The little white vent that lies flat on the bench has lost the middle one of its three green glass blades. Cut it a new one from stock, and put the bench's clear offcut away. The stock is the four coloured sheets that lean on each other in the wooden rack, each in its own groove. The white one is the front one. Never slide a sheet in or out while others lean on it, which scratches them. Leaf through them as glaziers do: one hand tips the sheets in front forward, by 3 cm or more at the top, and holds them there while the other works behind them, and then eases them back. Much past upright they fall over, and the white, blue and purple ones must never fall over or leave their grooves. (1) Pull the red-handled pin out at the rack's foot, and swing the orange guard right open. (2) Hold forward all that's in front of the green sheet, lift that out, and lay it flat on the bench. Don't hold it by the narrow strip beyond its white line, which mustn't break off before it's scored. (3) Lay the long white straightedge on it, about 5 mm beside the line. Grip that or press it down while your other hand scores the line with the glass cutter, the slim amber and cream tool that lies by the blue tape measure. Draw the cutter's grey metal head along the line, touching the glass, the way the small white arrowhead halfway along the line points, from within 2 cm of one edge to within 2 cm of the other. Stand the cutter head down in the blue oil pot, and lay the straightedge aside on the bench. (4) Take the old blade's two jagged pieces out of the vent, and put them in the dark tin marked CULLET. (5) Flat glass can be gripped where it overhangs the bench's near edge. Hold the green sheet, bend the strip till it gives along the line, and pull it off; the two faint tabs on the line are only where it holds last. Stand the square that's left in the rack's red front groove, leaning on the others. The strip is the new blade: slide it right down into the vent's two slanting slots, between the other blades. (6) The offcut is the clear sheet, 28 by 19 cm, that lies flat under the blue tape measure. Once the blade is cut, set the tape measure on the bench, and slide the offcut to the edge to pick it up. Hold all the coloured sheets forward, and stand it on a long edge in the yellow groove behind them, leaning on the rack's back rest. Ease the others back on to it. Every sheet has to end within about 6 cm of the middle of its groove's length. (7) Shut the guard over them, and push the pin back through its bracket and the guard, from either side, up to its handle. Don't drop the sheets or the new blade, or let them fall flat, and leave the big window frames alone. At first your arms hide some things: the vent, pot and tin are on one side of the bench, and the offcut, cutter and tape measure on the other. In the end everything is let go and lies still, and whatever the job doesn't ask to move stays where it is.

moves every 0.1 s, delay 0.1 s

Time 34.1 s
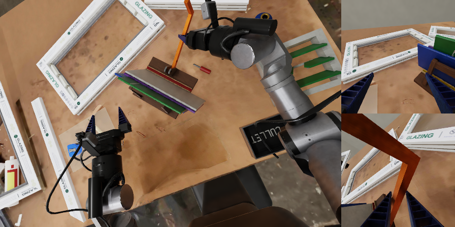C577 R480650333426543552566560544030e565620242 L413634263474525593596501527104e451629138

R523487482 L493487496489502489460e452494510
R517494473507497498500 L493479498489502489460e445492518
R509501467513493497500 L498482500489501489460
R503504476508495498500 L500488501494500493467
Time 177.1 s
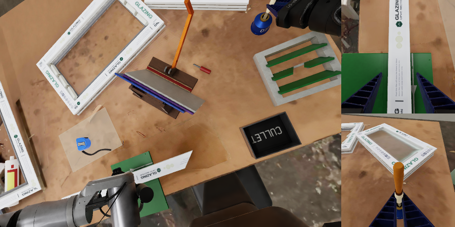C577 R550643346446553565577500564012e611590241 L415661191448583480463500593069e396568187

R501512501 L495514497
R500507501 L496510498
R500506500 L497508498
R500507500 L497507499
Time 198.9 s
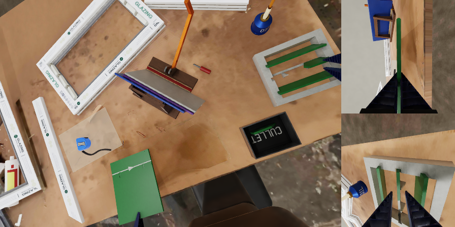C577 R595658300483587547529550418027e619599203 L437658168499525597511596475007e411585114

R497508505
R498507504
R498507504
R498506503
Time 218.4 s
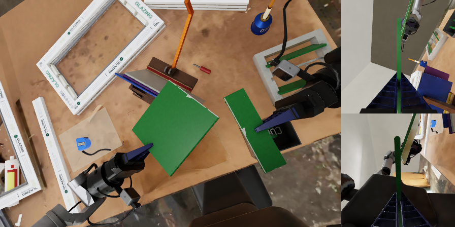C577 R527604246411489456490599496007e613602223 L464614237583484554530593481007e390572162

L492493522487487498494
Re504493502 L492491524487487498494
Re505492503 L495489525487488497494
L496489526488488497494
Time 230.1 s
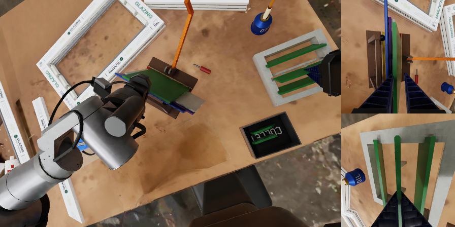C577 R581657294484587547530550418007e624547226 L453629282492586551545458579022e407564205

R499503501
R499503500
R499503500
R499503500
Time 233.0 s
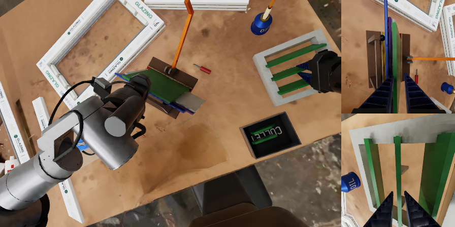C577 R580665298484587547530550418024e621551234 L453629282492586551545458579022e407564205

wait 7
R505491500501501499500
R502488495500500499500
R497495491
R496492488499498501500e486476511
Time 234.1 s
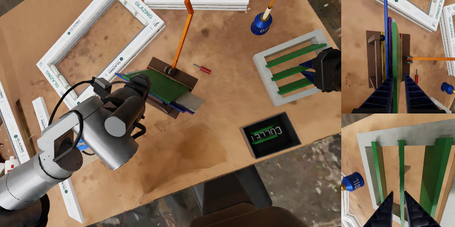C577 R580662298485587547530550419024e618545236 L453629282492586551545458579022e407564205

R502487490e486473507
R494483485499494499500e487472502
R485484480499489498500
R472490481499486499500
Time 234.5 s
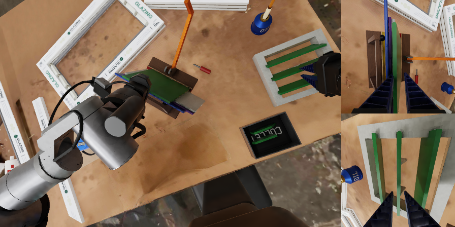C577 R578657293482587545535549420024e614537239 L453629282492586551545458579022e407564205

R468496483499485499500
R475498488499489500500
R476498488500488500500
R472498487501485499500
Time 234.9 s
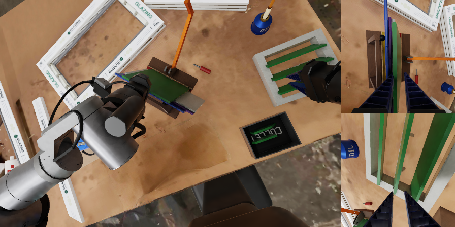C577 R567655287475588541550548428024e611534240 L453629282492586551545458579022e407564205

R475498490502487499500
R483497495503490498500
R486497497503490498500
R485497497503490499500
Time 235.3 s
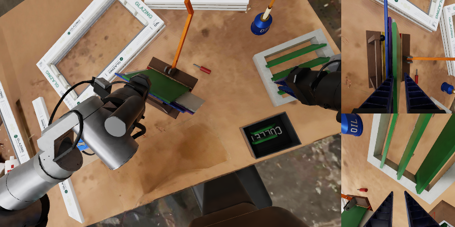C577 R558654283469587538563549440024e609534242 L453629282492586551545458579022e407564205

R485495499506488498500
R485493502510485497500
R485494502511484498500
R485495502510485498500
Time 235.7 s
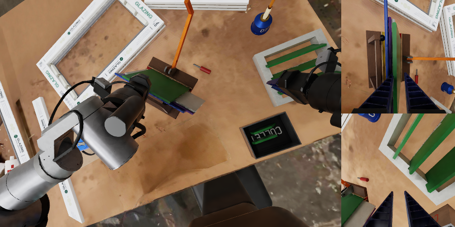C577 R552652283464584541575552459024e609534243 L453629282492586551545458579022e407564205

R485496502510486498500
R484496502510485499500e509512496
R485497501510485499500e511514495
R486497502511485499500
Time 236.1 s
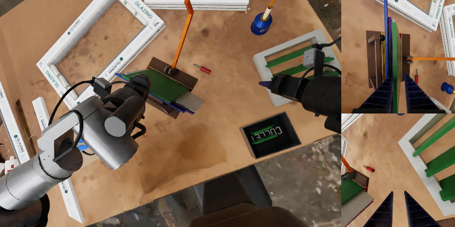C577 R545650284456578544583554486024e611538242 L453629282492586551545458579022e407564205

R486498501512485499500 L497488494
R487498501511486499500 L493476488
R486498500511487498540 L482480484500503502500
R486498500512486498540 L474494481499506503500
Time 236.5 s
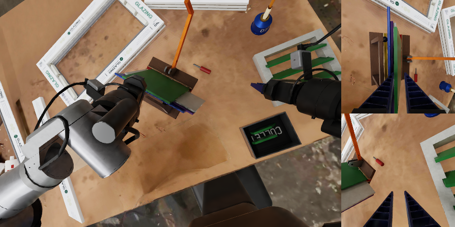C577 R539649284447571546584553514031e613542243 L451623279492586551546458578022e404561202

R491500498506492500540 L482502487499503502500
R494501499505495500526 L483507488499504502500
R491499500508492499513 L477512485498507503500
R490499498508491499500 L470515483497506503500
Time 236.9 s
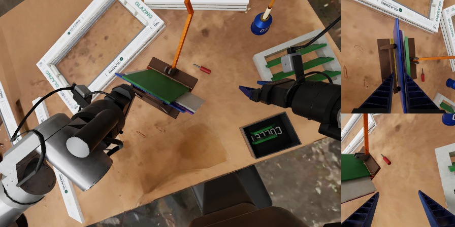C577 R534648283441566546581550531080e611543246 L442623273492586551553461575022e399559193

R490498498508491499500 L472515482497506503500e487506474
R489498498508491499500 L471515482498506504500e488506473
R489498498508491499500 L472515483498506504500
R489498498509491499500 L471514483498507504500
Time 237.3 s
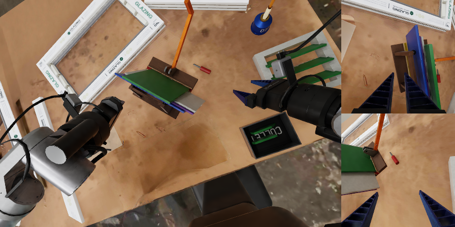C577 R529648282436562545576544548082e608544249 L430629267492587549563466570022e394560182

R488497498509491499500 L471515482497507503500
R488497497509491499500 L471515482497506503500
R488497496509491499500 L470515483498506504540
R487497495509491498500 L470515482497506504540
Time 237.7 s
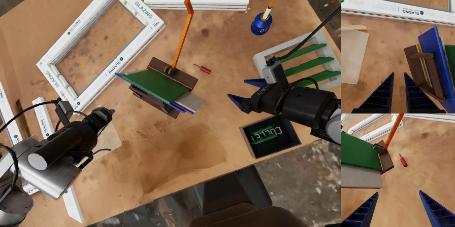C577 R524646280430557544569536563082e605545253 L418634260492588548572472563029e391558172

R486496496509491499500 L470516482497505503540
R486496495508491499500 L470515483498505503529
R486496495509491499500 L469516482497506504517
R486495495509492499500 L470515483497506504506
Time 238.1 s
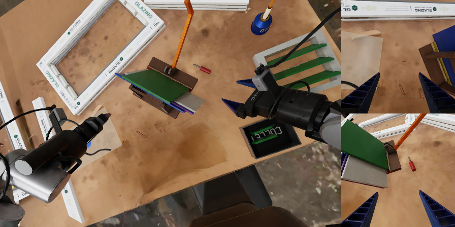C577 R519645278425553541560526576082e601546256 L406640254492589546580478556081e390556164

R485496493509492499500 L470514483498505503500
R484495493509491499500 L469515482498506503500
R485495493508491499500 L469515482497506504500
R484494493509491499500 L469515482497505504500
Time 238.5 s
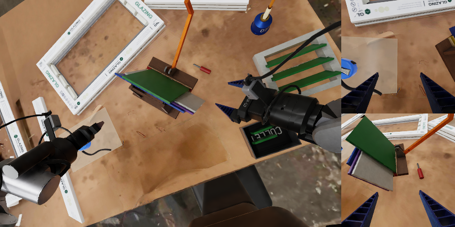C577 R513643275421549537550514586082e597547260 L394645247492589544586484548084e390555159

R483493493510491499500 L469514482498505503500e500504489
R483493493509491499500 L469515482498505503500e500504489
R483493493508491498500 L469514483498505504500
R482492493509491499500 L469514483497506504500
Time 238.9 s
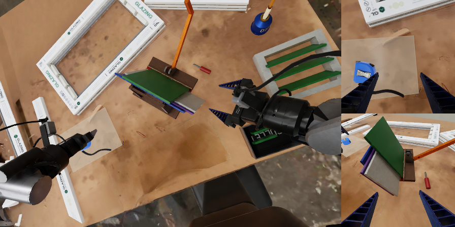C577 R506641271417546533538502593082e592548263 L382650241491590543591490539084e390556155

R483493493508492499500e493501504 L472513483497505503500
R490496495505495499500 L481509489499502502500
R492496495504496500500 L485508490499502502500
R492497496504496500500 L486508490499503502500
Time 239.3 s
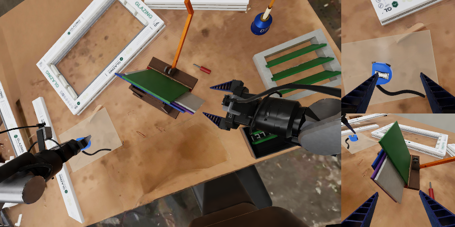C577 R501639269415544529528492596082e589548264 L373654236490591541594495533084e390556154

R492496496504496499500 L486507490499502501500
R493497498504497499500 L488506492499502501500
R494497498503497500500 L490505494
R495497499502498500500 L493505494499501501500
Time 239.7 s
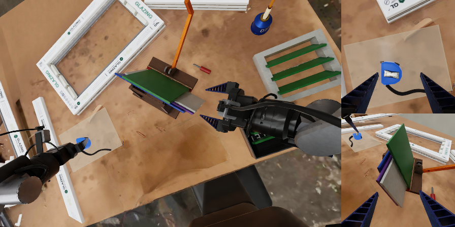C577 R498638267414544526523487597082e587548265 L368656233490591541596498529084e390557153

R496498500502498500500 L495504495
R496498499502498500500 L496504496499501500500
R497498499502498500500 L496504496
R497498500502499500500 L495504496499501500500
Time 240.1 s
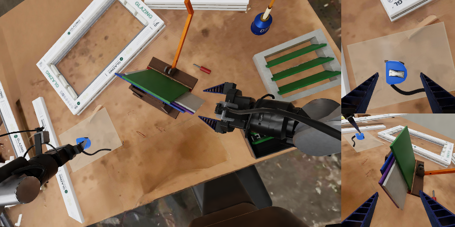C577 R496638266413543525520485597082e586547266 L365657232489591540596499527084e390557153

R497498500502499500500 L496503496
R498498500 L499503498
R499498501 L500502499
R499498501
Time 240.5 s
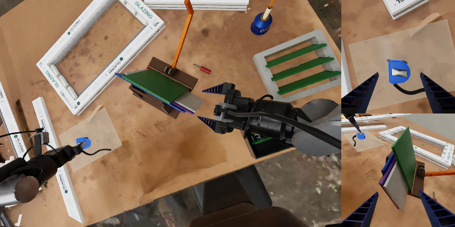C577 R496638266413543524519484597082e585547266 L364658231489591540597500526084e390558153

hold
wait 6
L500509499
L500516498
L500517497
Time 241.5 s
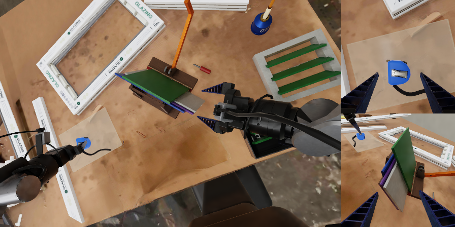C577 R495637266413543524519483597082e585547266 L364661231490591540596499526084e390559154

L499510498
L499508500
L499508500
L500509499
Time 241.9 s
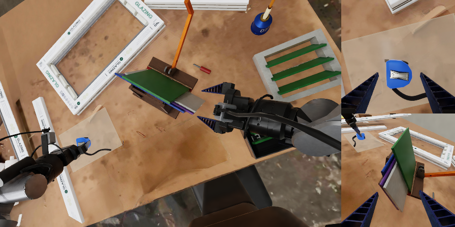C577 R495637266413543524519483597082e585547266 L364665230490591540596499526084e390562155

L499508499
L499508499
L499508500
L499506500
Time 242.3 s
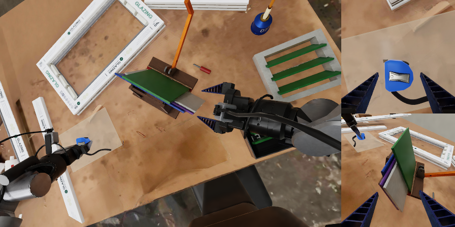C577 R495637266413543524519483597082e585547266 L364668230490591540596499526084e390564155

L500503499
L499501499
L500500499500501501460
L500500500500501501460
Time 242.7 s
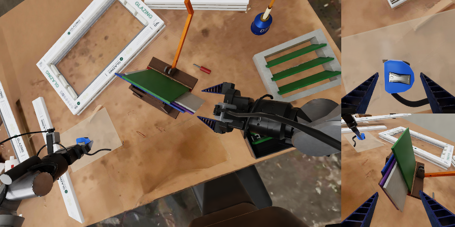C577 R495637266413543524519483597082e585547266 L364669230490591540596500526078e390564156

L500500500500501500460
L500500500500500500460
L499500500500499500460
L500500500500500500460
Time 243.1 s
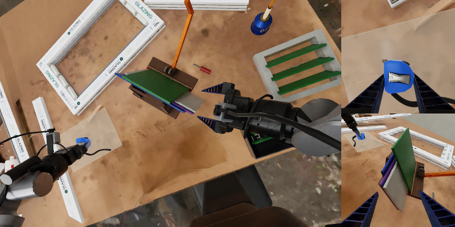C577 R495637266413543524519483597082e585547266 L364670230489591540597500526052e390564156

hold
hold
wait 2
L504491502
L508482504
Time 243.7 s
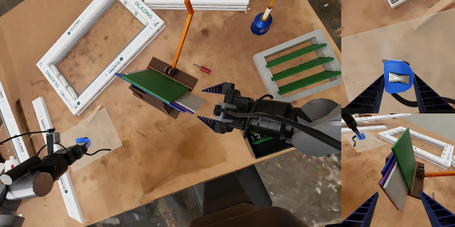C577 R495637266413543524519483597082e585547266 L364669230490591540596499526052e390564156

L519485511
L529493516
L534499516
L533499515
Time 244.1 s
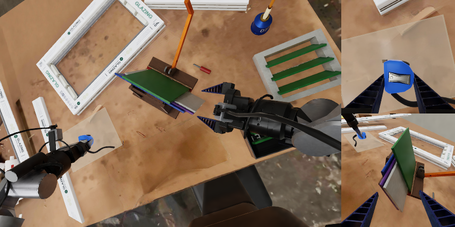C577 R495637266413543524519483597082e585547266 L372665234489591539596500527052e390562156

L534499515
L534499516
L534499517
L534498518
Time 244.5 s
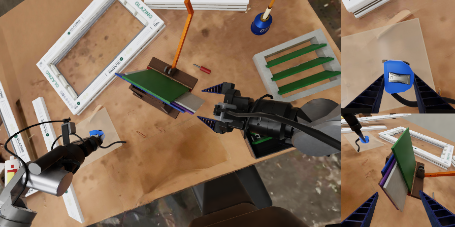C577 R495637266413543524519483597082e585547266 L385666240489591539596500527052e390564160

L534498517
L533497517
L533498517e503518513
L530498516e503518512
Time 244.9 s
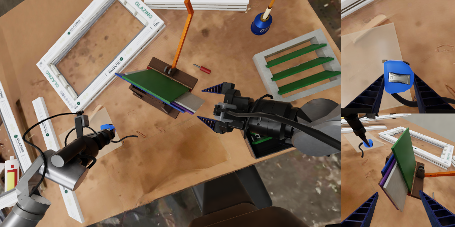C577 R495637266413543524519483597082e585547266 L399666246489591539596500527052e390569165

L520499509
L515500507
L514501509
L515501509
